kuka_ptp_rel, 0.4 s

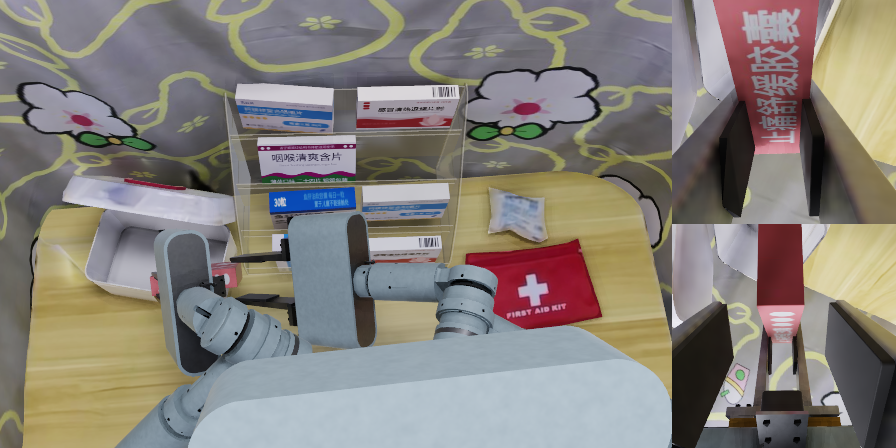R joints 147 -94 33 102 28 -59 -40, 384 122 212, 25 81 -53, -91 0 -42, 45. L joints -127 -102 152 -116 45 128 51, 395 233 185, 38 37 -85, -91 0 -41, 20. Camera 159 31 1020, 33 -4 -94, -11 -99 0

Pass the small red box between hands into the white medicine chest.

R: PTP_REL {A1 -0.55, A2 -0.35, A3 1.55, A4 1.05, A5 0.21, A6 -1.73, A7 -1.11}
L: PTP_REL {A1 -0.44, A2 -0.09, A3 0.08, A4 -0.50, A5 0.03, A6 0.74, A7 0.44}
L: GRIP(16.5)
